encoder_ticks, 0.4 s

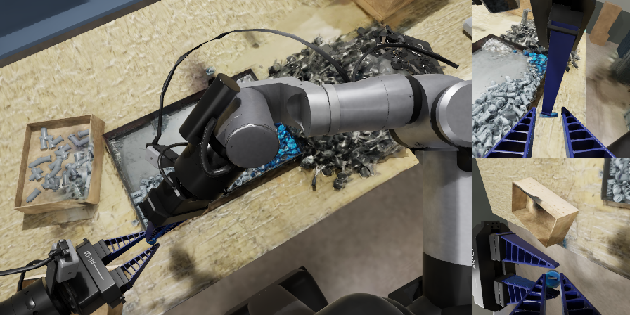R joints 70 -165 -101 -97 -143 47 -37, 329 115 197, -8 76 -65, -7 -65 -76, 17. L joints -16 62 14 -117 127 71 124, 323 125 196, 14 -95 -28, -94 -22 27, 30. Camera 235 3 757, 25 -15 -96, -50 -87 1
2840,173,900,946,424,2588,1630,17,1868,2750,2204,719,3488,2860,3458,30

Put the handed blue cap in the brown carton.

2840,173,900,946,424,2588,1630,40,1868,2750,2204,719,3488,2860,3458,0
